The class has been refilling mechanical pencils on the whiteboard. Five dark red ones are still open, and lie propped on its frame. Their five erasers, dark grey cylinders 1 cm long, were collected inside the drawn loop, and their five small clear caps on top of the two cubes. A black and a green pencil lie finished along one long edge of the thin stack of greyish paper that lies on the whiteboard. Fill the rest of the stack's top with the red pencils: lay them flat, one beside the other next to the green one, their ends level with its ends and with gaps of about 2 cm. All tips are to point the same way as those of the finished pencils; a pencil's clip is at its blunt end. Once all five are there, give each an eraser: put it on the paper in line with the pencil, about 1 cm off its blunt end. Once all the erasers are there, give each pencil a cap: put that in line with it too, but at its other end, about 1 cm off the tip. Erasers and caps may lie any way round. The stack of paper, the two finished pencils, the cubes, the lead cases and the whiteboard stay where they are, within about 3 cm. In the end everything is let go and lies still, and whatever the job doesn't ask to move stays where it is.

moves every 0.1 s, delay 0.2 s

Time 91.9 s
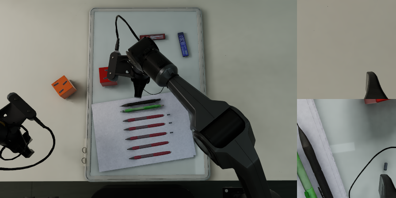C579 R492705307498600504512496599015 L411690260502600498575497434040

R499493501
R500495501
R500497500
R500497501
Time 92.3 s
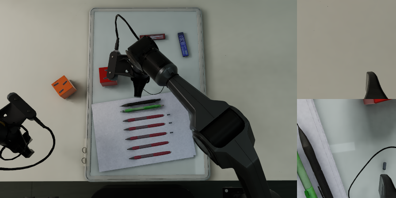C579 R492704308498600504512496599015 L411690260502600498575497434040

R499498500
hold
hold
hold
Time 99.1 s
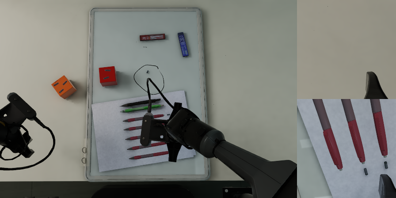C579 R516701264500600502514499599015 L411690260502600498575497434040

R490494525499526501500
R490495526499526501500
R491496526499526502500
R491496525499526502500
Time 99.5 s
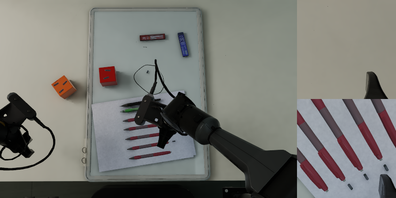C579 R513700272499600502541499591015 L411690260502600498575497434040

R491495525499526502500
R490495525499526502500
R491495525499526502500
R491495525499527502500
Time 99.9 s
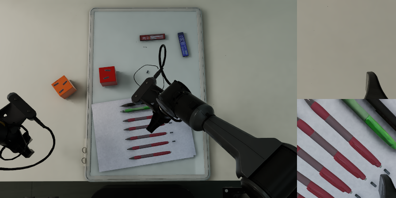C579 R510700279499600502562499579015 L411690260502600498575497434040

R491495525499527502500
R491495526499526502500
R491495526499526502500
R491495526499526502500
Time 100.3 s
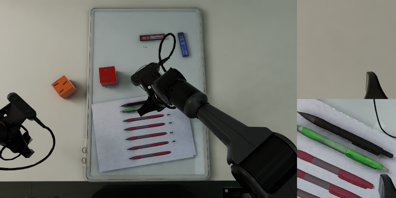C579 R507700288498600503583500556015 L411690260502600498575497434040

R491495525499526502500
R491494525499526502500
R491494525499526502500
R492494525499526502500
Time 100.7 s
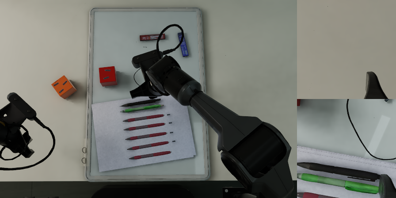C579 R504700296498600503595501531015 L411690260502600498575497434040

R492495525499526502500
R493495525499526502500
R493495524499525502500
R496495517499518502500
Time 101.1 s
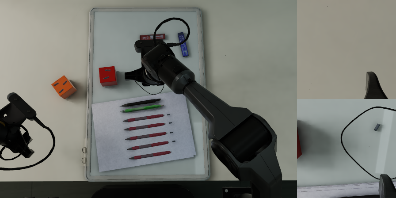C579 R500700304497600504600503503015 L411690260502600498575497434040

R496495515500517502500
R496496514500516502500
R496495513500516502500
R498497511500516502500
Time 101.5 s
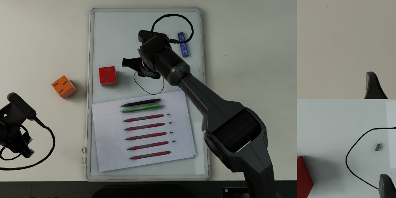C579 R498701310497600504598504482015 L411690260502600498575497434040

R499498510500515502500
R499498509500514502500
R500500507499509501500
R501501505499505500500
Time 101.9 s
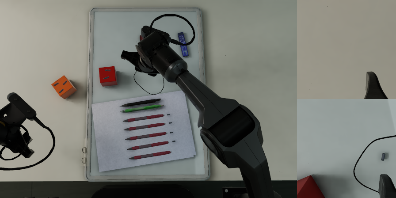C579 R497702313496600505594505466015 L411690260502600498575497434040

R502501503
R502499502
R501496502
R501495503
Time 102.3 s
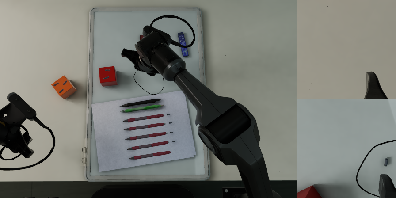C579 R497704314497600505592505461015 L411690260502600498575497434040

R501494503
R501494503
R501494503
R501495502
R501496501
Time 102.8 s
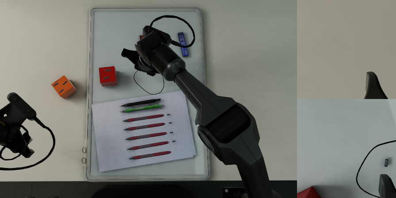C579 R497704314497600505592505461015 L411690260502600498575497434040

R501497500
R500498500
hold
hold
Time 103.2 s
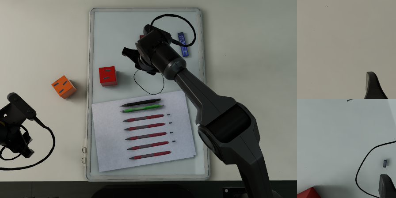C579 R497704314497600504592505461015 L411690260502600498575497434040

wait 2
R500509501499500500500
R499519503498501499500
R499526503497500498500
R499530502497500498500
R500527500497500498500
R500522499
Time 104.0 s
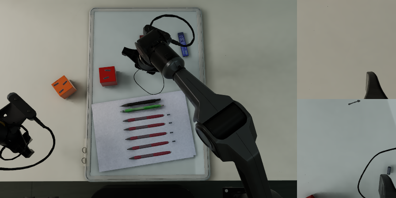C579 R497708315497600503592504460015 L411690260502600498575497434040

R500515500498500499500
R499512501
R500509500
R500508499
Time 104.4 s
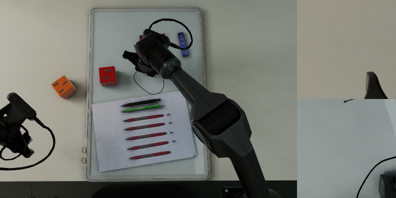C579 R497713315499600501592501460015 L411690260502600498575497434040

R500506499499500499484
R500504499499500500484
R500495498500499500500
R501486498502498501500
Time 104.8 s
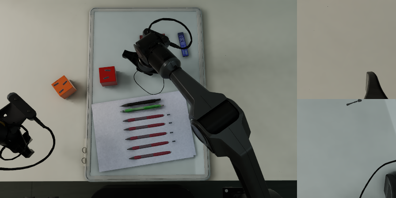C579 R497714315499600501592501460003 L411690260502600498575497434040

R503482491501490500500
R505480485499483499500
R507486478499477498498
R508492473498474498498
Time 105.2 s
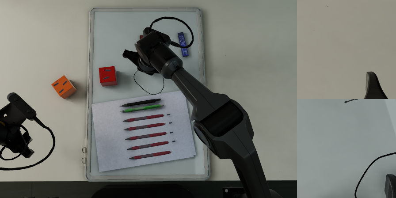C579 R498710314499600502593502464002 L411690260502600498575497434040

R507497470499473499498
R505499471500473500498
R504500472501473501498
R504500472501473501498
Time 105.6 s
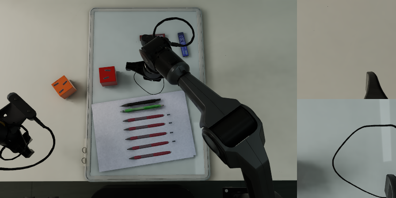C579 R502706306501600498599499489002 L411690260502600498575497434040

R504500472501473501498
R504501471501473501498
R504501471501473501498
R505502471501473501498
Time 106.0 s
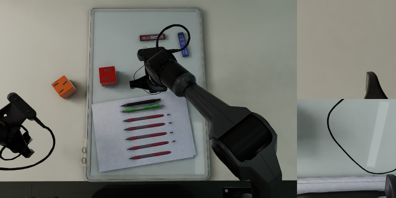C579 R505706297502600498599499517002 L411690260502600498575497434040

R505502472501473501498
R505502472501473501498
R505501471501473501498
R505501471501474501498
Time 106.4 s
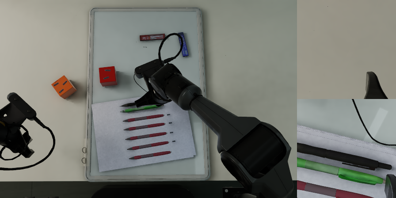C579 R508705288502600498590499544002 L411690260502600498575497434040

R505502471501474501498
R506502471501474501498
R506502471501473501498
R506502471501473501498
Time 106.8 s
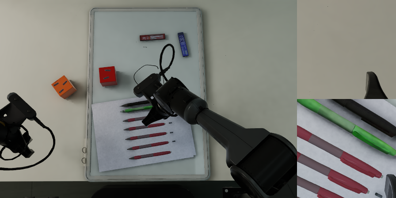C579 R511705279502600498575500567002 L411690260502600498575497434040

R506502471501473501498
R506502471501473501498
R507502471501473501498
R507503471501473501498
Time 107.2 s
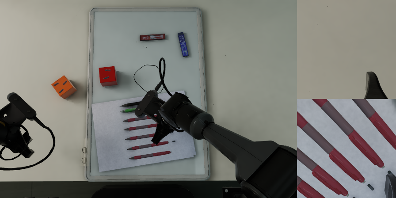C579 R514705270502600499553500585002 L411690260502600498575497434040

R507503471500473501498
R507503471500474501498
R507504471500474501498
R507505471501474501498
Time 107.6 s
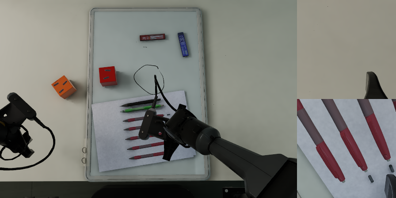C579 R517705261502600499527500596002 L411690260502600498575497434040

R504504479501482501498
R503506482500482501498
R503507484500482501498
R503507485500483501498
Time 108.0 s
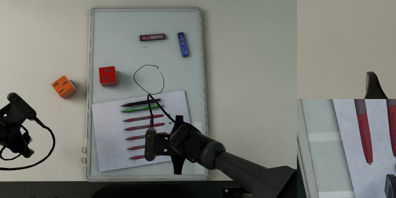C579 R519706254502600499503501600002 L411690260502600498575497434040

R502509489500488501498
R500510493501492501498
R499511495501494501498
R500511495500495500498
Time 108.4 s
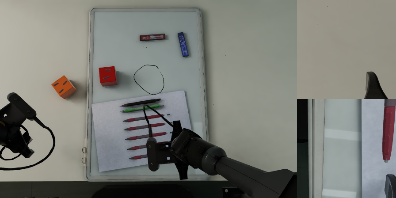C579 R520707251502600499488501599002 L411690260502600498575497434040

R502512496499496500498
R503513496499497499498
R503514497
R503512496
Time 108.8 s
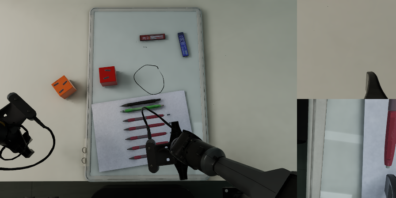C579 R520709250500600500485500599002 L411690260502600498575497434040

R503509496
R503507496
R503507496
R503507496
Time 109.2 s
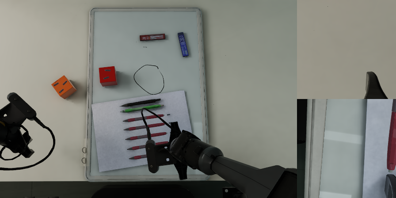C579 R519710250500600500484500599002 L411690260502600498575497434040

R503506496
R503505497
R502503498
hold
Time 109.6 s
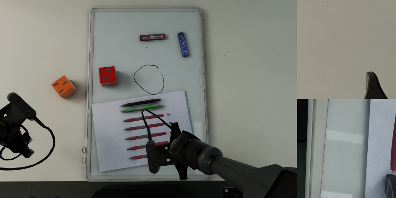C579 R520712250501600500484500599002 L411690260502600498575497434040

hold
hold
hold
R500498500500500500514 L509499507501503500476
R500497500500500500514 L518499515501506500476
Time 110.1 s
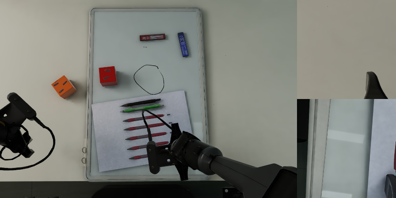C579 R520712250501600500484501599002 L411690260502600498575497434040

R500486500500501500510 L527498524501508500487
R501474500500502500500 L531498528500508500500
R508465503500506500500 L533498528500507500500
R515461506500510500500 L533499526499507500500
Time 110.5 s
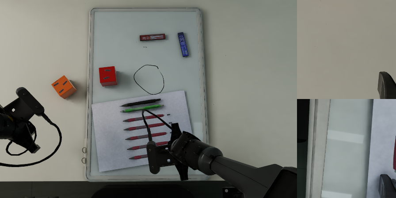C579 R521711250501600500484500599015 L417689265502600500571498429017

R524466510500512501525 L533499526499508500500
R531472512500513501525 L532499526499508501500
R536479511500514501513 L532499526499509501500
R540485509499513500500 L532499525499508501500
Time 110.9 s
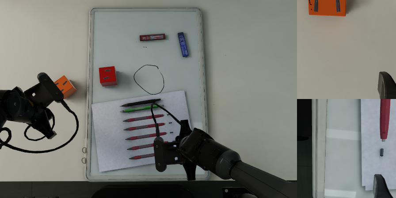C579 R526701252501600501491500600033 L428688275503600501564499423017

R541488508499513500500 L532499525499509501500
R541489508499512500500 L532500525499509501500
R541490508499512500500 L532500526499509501500
R541490508499512500500 L532500526499508501500
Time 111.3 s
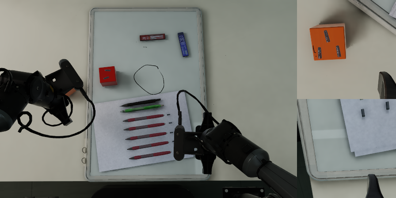C579 R538697256501600501506499600039 L439687285503600502556499417017

R541490509499513500500 L532499526499508501500
R540490509499513500500 L532499525499508501500
R540490508499512501500 L532500525499509502500
R540490509499512501500 L532501525499509502500
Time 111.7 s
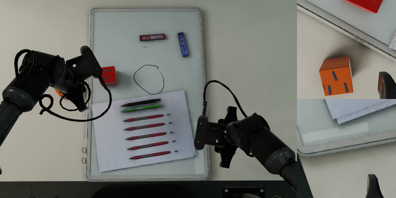C579 R552694260501600501519499598039 L450686294504600502548500413017

R538489510500512501500 L530502523500509502500
R534488511501511501500 L525503519500508501500
R525489510501509501500 L518503513500507501500
R521490509501508501500 L510507507499505501500
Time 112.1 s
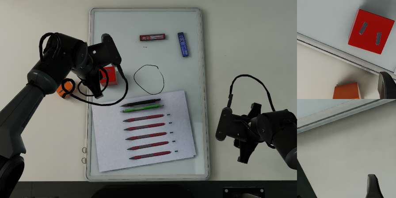C579 R566693262501600499532501595039 L461686303504600503541501409017

R518490508501507501500 L505510503499504502500
R516491507501507501500 L503512501499503502500
R513493506500506501500 L502511501499503502500
R508494504500505501500 L502507502
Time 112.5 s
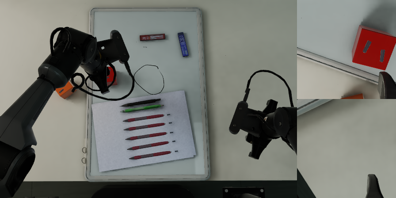C579 R573691264501600500539500592039 L465688306504600502537501407017

R506495504500504501500 L501504502
R506495503499504501500 L501502501
R507495504499505501500 L501502501
R508495504499505501500 L501502500
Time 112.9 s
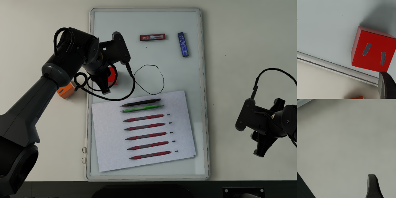C579 R576691265502600500543499590039 L465690306503600501536500407017

R508495504500505501500 L501502500
R505496503500504501500
R502496502500503501500
R500496502
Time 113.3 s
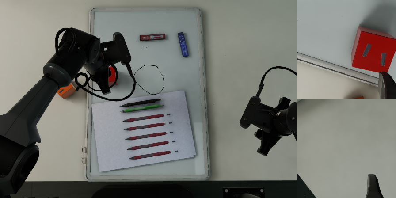C579 R579690266502600500547499589039 L465690306503600501535500406017

R499496502
R499496502
R499496502
R500497501
hold
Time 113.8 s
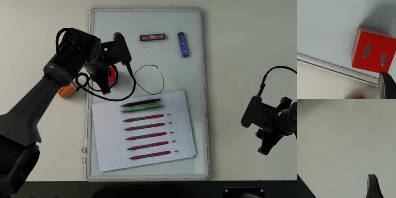C579 R579690266502600500547499588039 L465690306502600501534500406017

hold
hold
hold
L500511500499500500500
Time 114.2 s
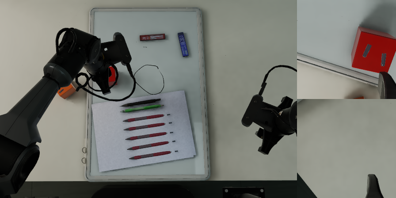C579 R579689266501600500548500588039 L465690306502600501534500406017

L501523499498500501500
L501529499497500501500
L501530499497501502500
L501525499
L500520499
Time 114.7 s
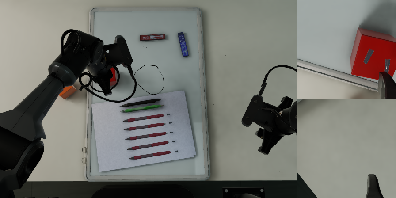C579 R579689266501600500548500588039 L465696306501600499534498406017

L500514500
L500511500
L500508500
L500507500
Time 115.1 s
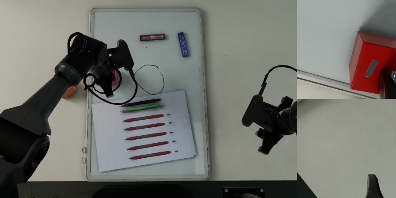C579 R579689266501600500548500588039 L466702305500600497534497406017

L500505499500500500484
L499504499499500500484
L499493498
L499482498
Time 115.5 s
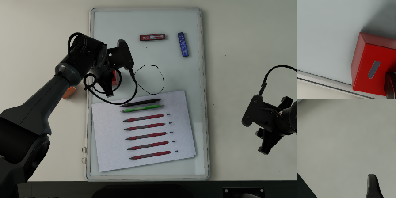C579 R579689266501600500548500588039 L466702306500600498533498406004

L502480489499501500500
L504480478500503500500
L508489468500504500498
L509499463500505500498
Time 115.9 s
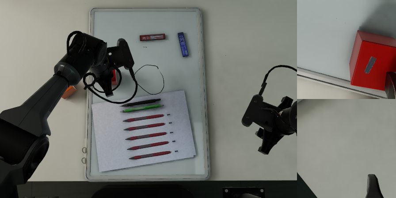C579 R579689266501600500548500588039 L466699304500600497532497405004

L510507463501505499498
L510510464502505499498
L510511465503505498498
L510511466503505498498
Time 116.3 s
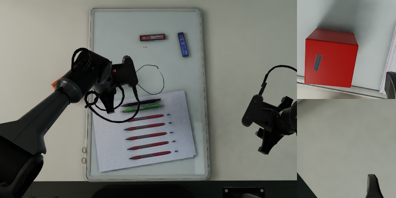C579 R579689266501600500548500588039 L468699292498600495525496403004

L510511468503504498498
L510511471502503498498
L508508478502502498498
L506508484502502498498
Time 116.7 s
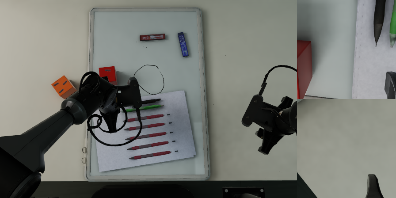C579 R579689266501600500548500588039 L471704280499600496518496402004

L504508489
L504508491502501499498
L503507492
L502505495
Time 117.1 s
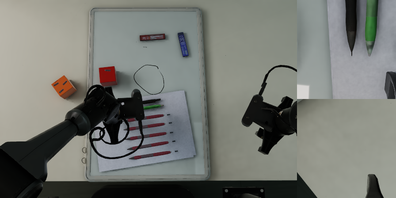C579 R579689266501600500548500588039 L473708274499600497514497401004

L500506497
L499507499
L499510499
L499511498
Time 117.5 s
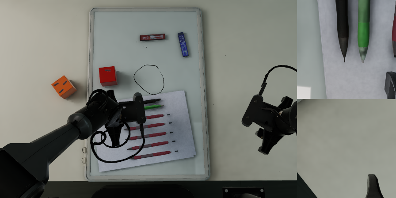C579 R579689266501600500548500588039 L474709273500600498513498401004

L498511498
L498508498
L499505498
L498503498
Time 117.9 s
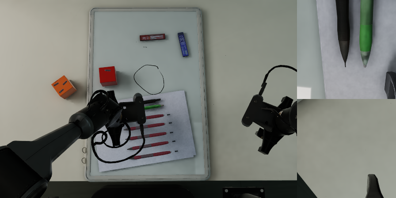C579 R579689266501600500548500588039 L474712273500600498513498401004

L498503498
L498503498
L499503498
L499502498
hold
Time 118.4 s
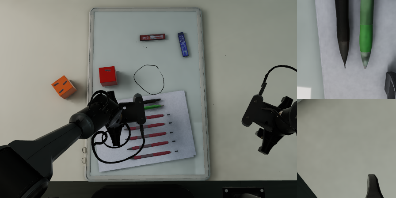C579 R579689266501600500548500588039 L474712273500600498513499401004

hold
hold
hold
L500499500500500500514
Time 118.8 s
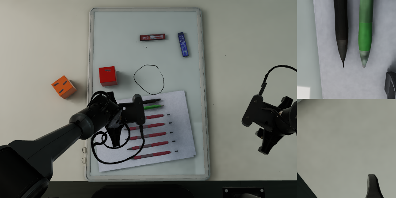C579 R579689266501600500548500588039 L474713272500600498514498401004

L500497500500500500513
L500487500500500500510
L500476500
L499466506501502499500
L499459512501503499500
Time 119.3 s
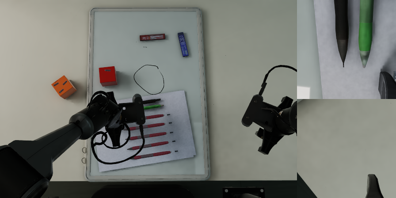C579 R579689266501600500548500588039 L474712272500600498515498401016

L497461522502504499500
L494465529502505499500
L491470534502505499500
L490473536502506499500
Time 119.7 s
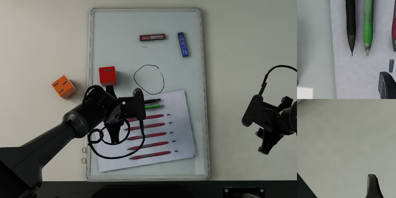C579 R579689266501600500548500588039 L474702276501600499512499401016

L490477536502505500500
L489482536501505500500
L489485535501505501500
L489485536501506501500
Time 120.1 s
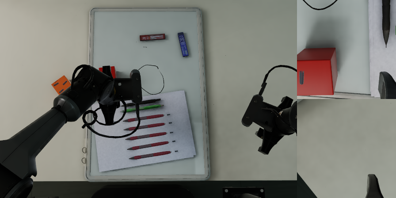C579 R579689266501600500548500588039 L472694288503600503507503400016

L489485534501506501500
L490486531500505500500
L490489524500504500500
L491492519500503500500
